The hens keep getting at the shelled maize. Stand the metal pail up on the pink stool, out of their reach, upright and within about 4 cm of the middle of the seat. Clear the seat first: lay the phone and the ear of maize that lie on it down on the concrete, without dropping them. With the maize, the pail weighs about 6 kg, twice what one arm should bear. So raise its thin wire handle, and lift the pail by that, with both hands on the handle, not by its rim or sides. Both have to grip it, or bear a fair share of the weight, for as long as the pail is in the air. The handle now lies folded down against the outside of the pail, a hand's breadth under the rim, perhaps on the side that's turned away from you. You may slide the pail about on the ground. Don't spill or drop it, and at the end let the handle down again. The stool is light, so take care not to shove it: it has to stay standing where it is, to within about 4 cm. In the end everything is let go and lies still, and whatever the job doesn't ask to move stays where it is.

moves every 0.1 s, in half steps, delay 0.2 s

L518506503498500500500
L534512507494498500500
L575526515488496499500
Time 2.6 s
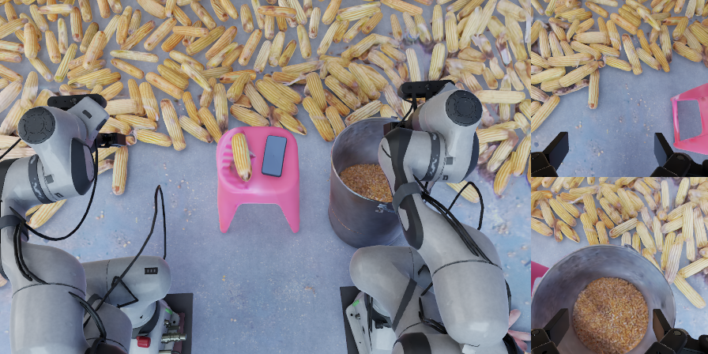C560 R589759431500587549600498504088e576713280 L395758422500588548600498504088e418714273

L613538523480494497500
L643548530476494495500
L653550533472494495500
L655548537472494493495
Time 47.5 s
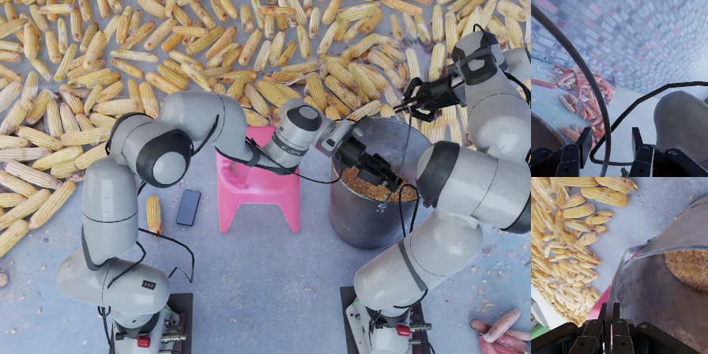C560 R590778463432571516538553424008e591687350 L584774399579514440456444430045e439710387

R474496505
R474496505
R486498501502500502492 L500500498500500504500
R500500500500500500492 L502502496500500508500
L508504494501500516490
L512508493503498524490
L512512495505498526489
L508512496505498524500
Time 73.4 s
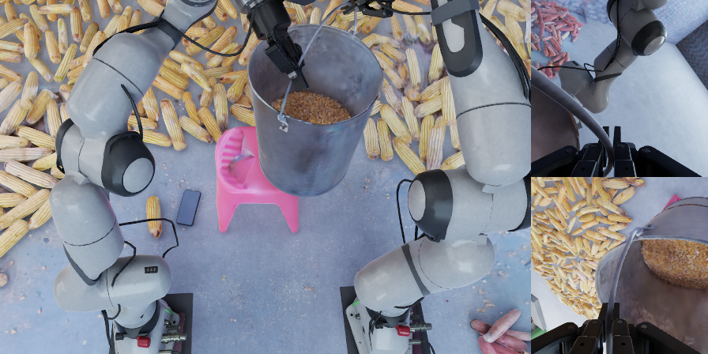C560 R539685458439578515541547422008e586686343 L515687406544547423459435437008e421696373

R425464511506506508492 L420484500496502496491
R419464514506506508492 L412486500
R431462513508506508492 L422486499
R425462517508506508492 L414488500
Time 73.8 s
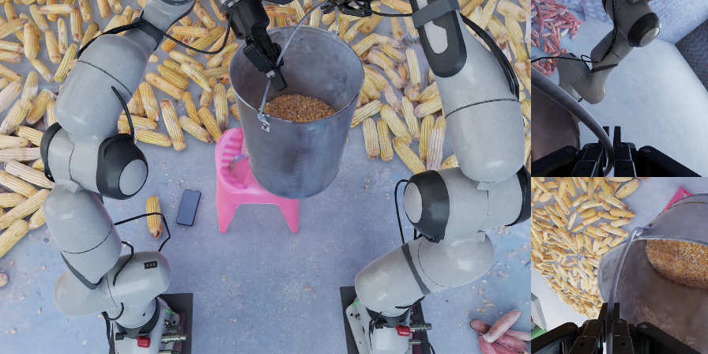C560 R528685459438577514541547421008e584686344 L505687407544546423458434437008e418694369

R425462517508506508492 L412488500
R439462517508506506492 L426488499
R443462518508506506492 L428488499
R451462516508506506492 L434488495496506498491
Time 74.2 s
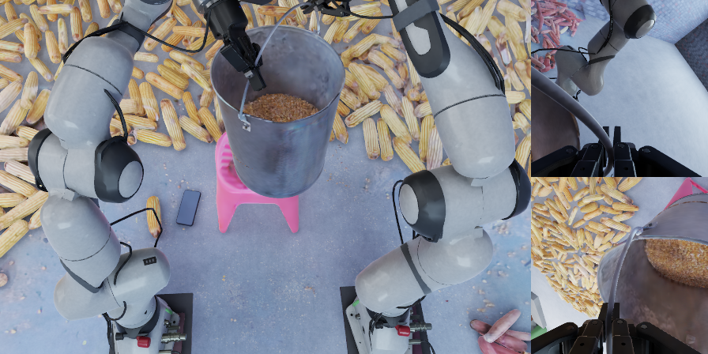C560 R517686460438577514541547422008e582686346 L494688408544546423459435437008e416692365

R457460516508506506492 L438488495496506496491
R469458515508508506492 L450486492496506496491
R475458513508508506492 L454486490496506496491
R479458513510508506492 L458486488496506496491
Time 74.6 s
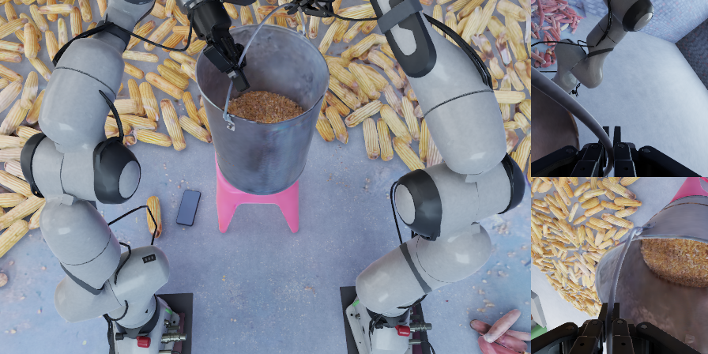C560 R511687461438577514541547421008e581686347 L488689408544547423459434436008e414691364

R481458513510508506492 L459486486496506496491
R481458513510508506492 L457486486496506496491
R483458513510508506492 L459486486496508498491
R481462511510508506492 L457488486496508498491
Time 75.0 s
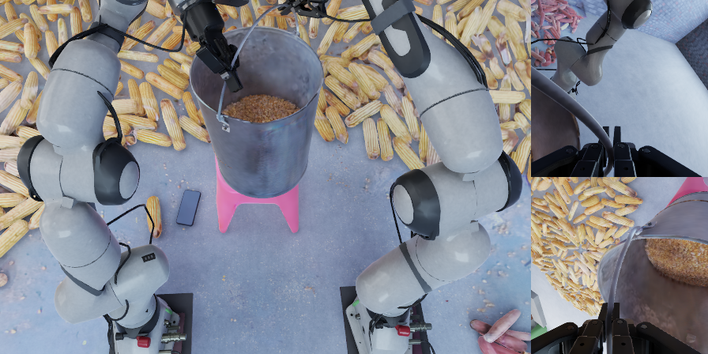C560 R507687461438577513541546421008e580686348 L484690408545546424459435436008e414690362

R481464511510508506492 L455490486496508498491
R483464511510508506492 L457490484496508498491
R487464511510506506492 L461490484496508500491
R493462512510506506492 L465486484496508500491
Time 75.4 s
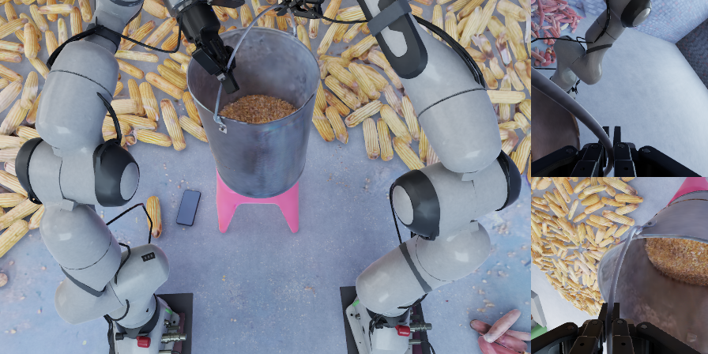C560 R505687460438577513541546421008e579686348 L482691408545546424459435436008e414690361

R498460510510508506492 L469486485496508500491
R500460510510508506492 L469484483496508498491
R498460508510508506492 L469484483496508498491
R500458508510508506492 L471484483496508498491
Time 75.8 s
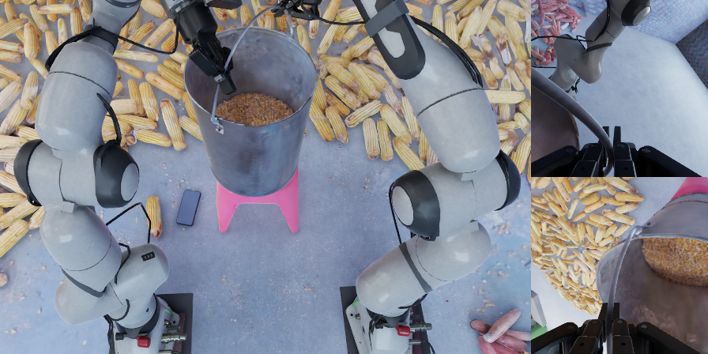C560 R504688460438577513541546421008e579686348 L482691408545546424459435436008e414690360

R502458508510508506492 L471482483496510498491
R502458508510508506492 L471482483496510498491
R502456508510508506492 L471482485496510498491
R502456508510508506492 L471480485496510498491
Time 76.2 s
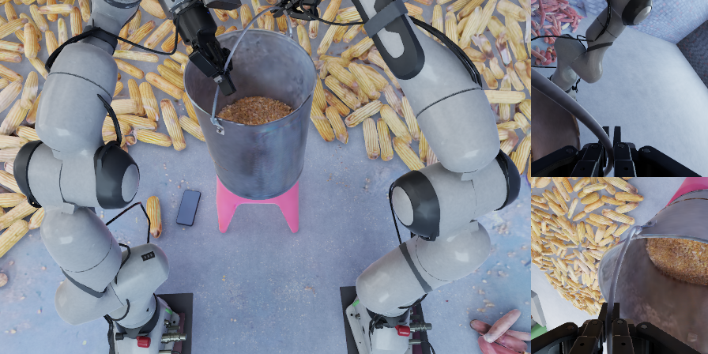C560 R504688460438577513541546421008e579686348 L481691408545547424459435436008e414690359

R502456508510508506492 L471480485496508498491
R502456508510508506492 L471480485496508498491
R502456508510508506492 L471480485496508498491
R500500500500500500492 L471480485496510498491
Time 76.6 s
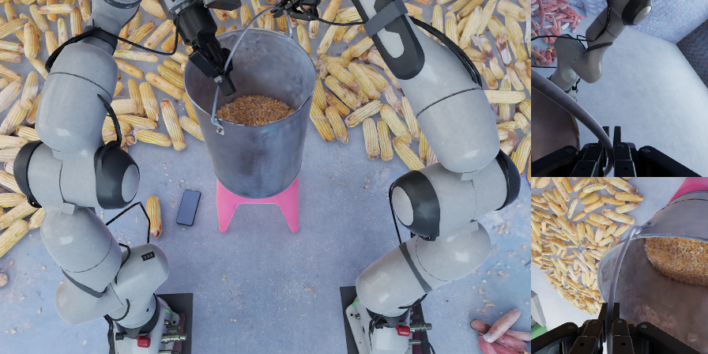C560 R504688460438577513541546421008e579686348 L482691408545547424459435436008e414689359

L471480485496510498491
L471480485496510498491
R500494500 L471478485496510498491
R502488500 L471474487498508498491
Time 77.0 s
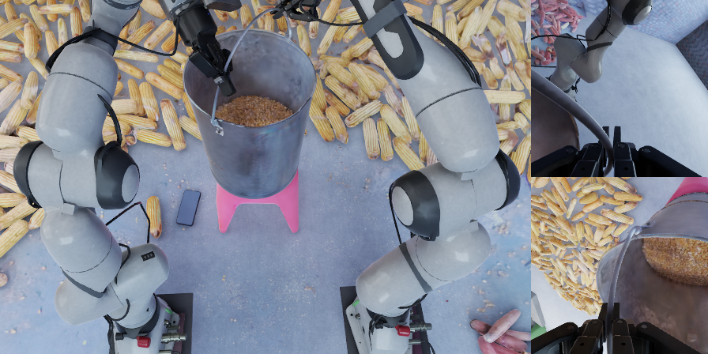C560 R503689460438577512541546421008e579686348 L481692407545546424459435436008e415689359

R502488500 L471474487498508498491
R502488500 L471474487498508498491
R502488500 L471474487498508498491
R502488500 L471474487498508498491
R502488500 L471474487498508498491
R502488500 L471474487498508498491
R502488500 L471474487498508498491
R502488500 L471474487498508498491
R502488500 L471474487498508498491
R504486502 L472472489498508498491
R504484504 L474472491498508498491
R506482510 L476470495498508498491
R509480514 L480468499498508498491
R511480521 L484468505498508498491
R513482525 L486470509498508498491
R515484527 L487472513498508498491
R515486529 L487474515498508498491
R513490527 L485478513498508498491
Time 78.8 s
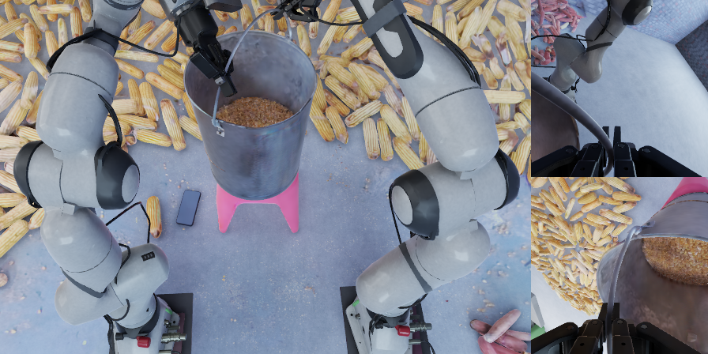C560 R504690460438577512541545421008e579686348 L482692407545546424460434436008e415690359

R511494521 L483484511500510498491
R510498510506500498492 L480490505500508498491
R508502504506500496492 L476496499502508496491
R508510496506500494492 L474504493502508496491
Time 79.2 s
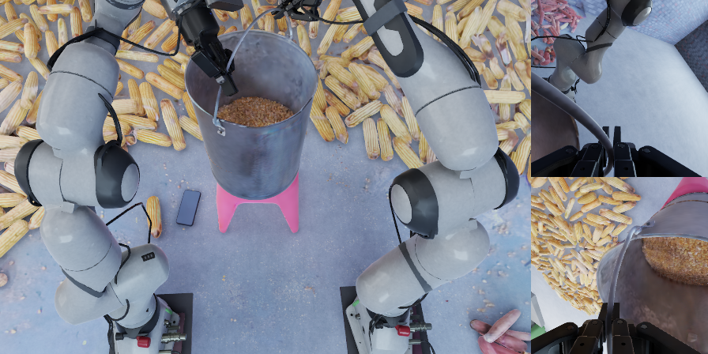C560 R504690461438577511541545421008e579686348 L482692408545546423459434437008e415690359

R509516488506500492492 L471512487504508496491
R511524484506498490492 L467520483504508496491
R513532481505498488492 L465526480504508498491
R517542485503500488492 L465528484502506500491
R522550491501500488492 L466532491
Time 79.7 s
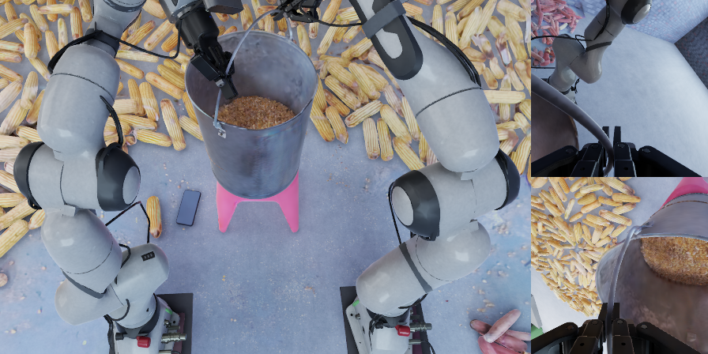C560 R503690459439578512543545422008e579686347 L482693406545546424458436436008e415689357

R522550499500500490492 L466530497
R524556505499502488492 L464534502
R526562507499502488492 L464536506496504502491
R528568509497502486492 L462540508496504504491
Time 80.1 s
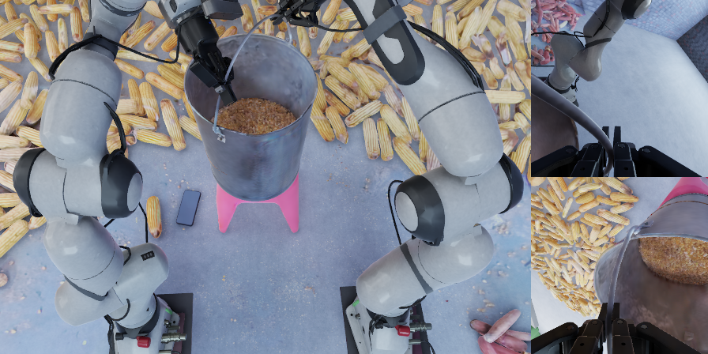C560 R503690456439579511544545422008e580686345 L482694403545548424457437435008e417688354

R528568511497502486492 L462540508496504504491
R528574511497502484492 L460544508496504504491
R530580511497502484492 L458548510496504504491
R530580511495502484492 L458548508496504506491
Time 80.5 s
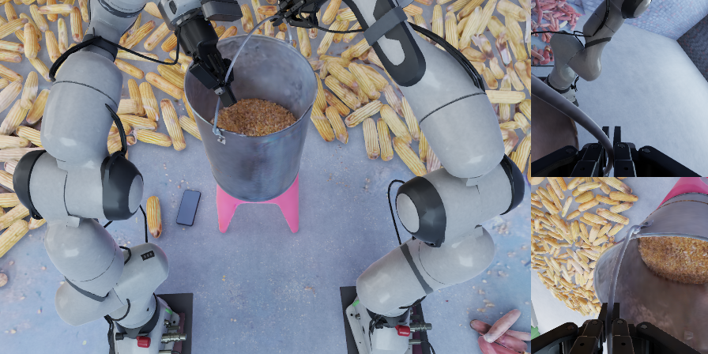C560 R503690456439579511544545423008e581686345 L482695403545548424457437435008e417688353

R530580511495502484492 L458548510496504506491
R530580511495502484492 L458548510496504506491
R530580511495502484492 L458548510496504506491
R530580511495502484492 L458548510496504506491
R530580511495502484492 L458548510496504506491
R530580509495502484492 L460548508496504506491
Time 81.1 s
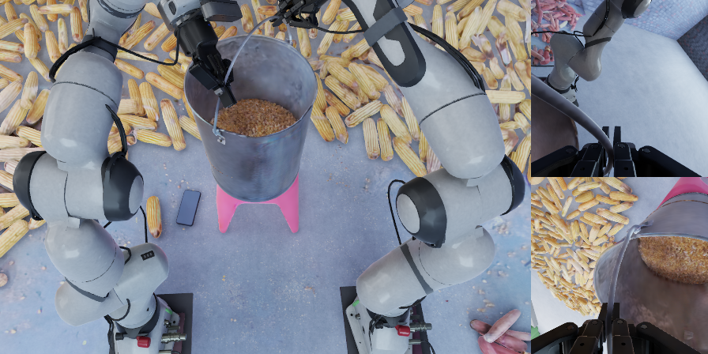C560 R503690455439579511544545423008e581686345 L482695403545548424457437435008e417688352

R530580509495500484492 L460548508496504506491
R532580507493500484492 L460548508496504506491
R532580507491500484492 L460548508496504508491
R532580507491500484492 L460548508498504508491
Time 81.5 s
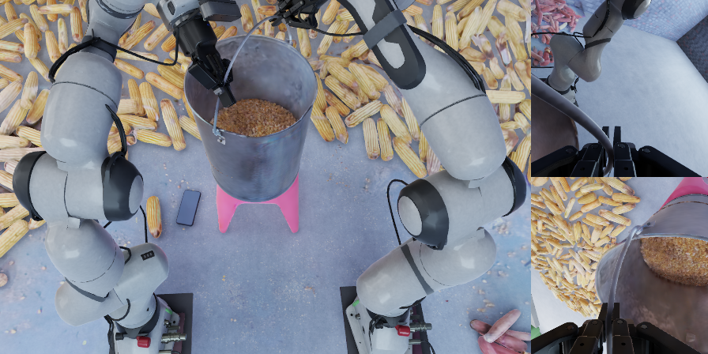C560 R503690456439579513544547423008e581686344 L481695403545547424457437435008e417688352

R532580507491500484492 L460548508498504508491
R532580507491500484492 L460548508498504508491
R526568507491500486516 L464546502496506508491
R520556507492498490516 L466544497496508508491
R514552509488494491527 L468542493496508508491
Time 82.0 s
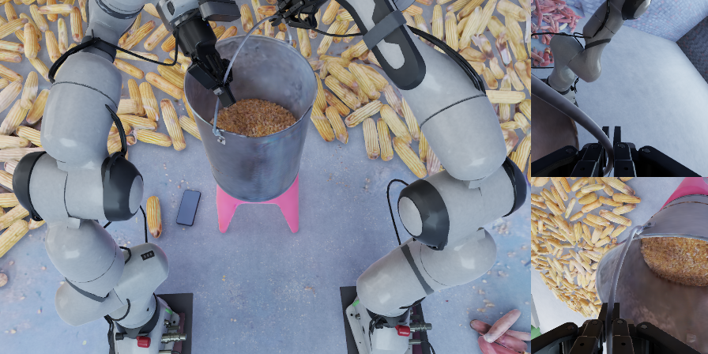C560 R503690456440579513544547423008e581686344 L481695403546547424457437435008e417688352

R500544506486488495519 L472540491496508508491
R490538506482484499509 L472540491498508510491
R482534505480478501500 L474540491498508510491
R486532507482480497500 L474540491498508510491
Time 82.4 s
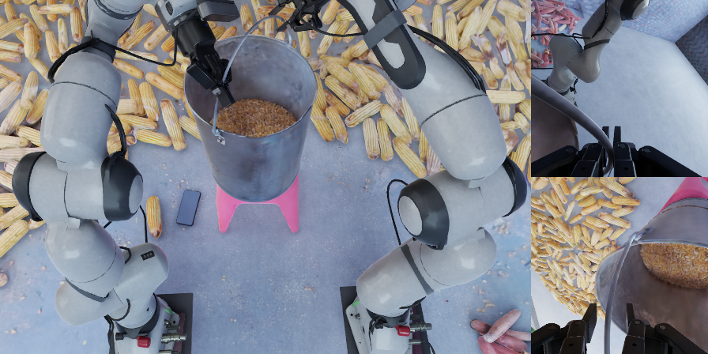C560 R503691456439579512544546423036e581686345 L481695403546546424456437436008e417688352

R490534508486484495500 L474540491498508510491
R494534506488488493500 L474540491498508510491
R496534500490490494500 L474540491498508510491
R500534498490490494500 L474540491498508510491
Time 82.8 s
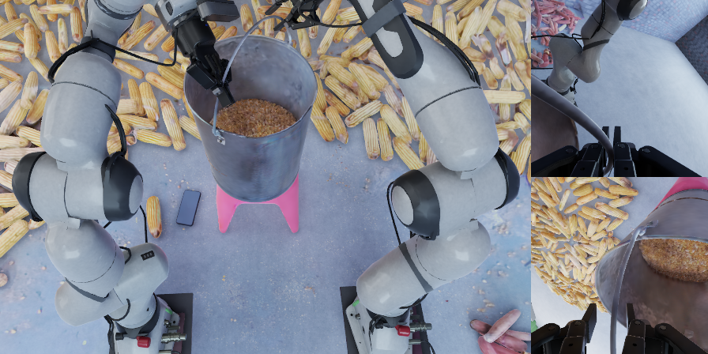C560 R502691458438578507546544423035e579686348 L481695403546546424456437436008e417688352

R500536496490490494500 L474540491498508510491
R500532500490492496500 L474540491498508510491
R498524502494494498500 L474540491498508510491
R498512500 L474540491498508510491
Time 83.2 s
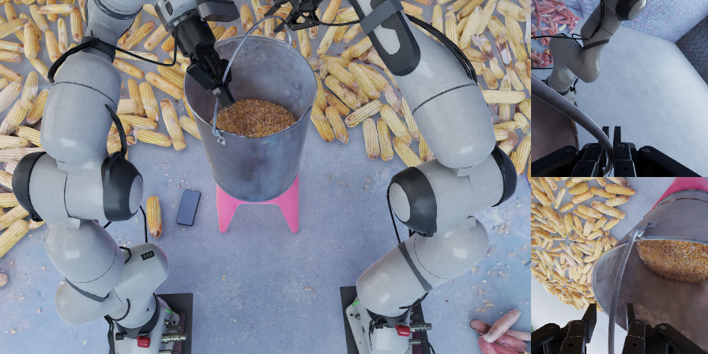C560 R502694457439579503549541423035e578686350 L481695403546546424456437436008e417688352

R500502496 L474540491498508510491
R502496494 L474540491498508510491
R502494494 L474540491498508510491
R502498496 L474540491498508510491
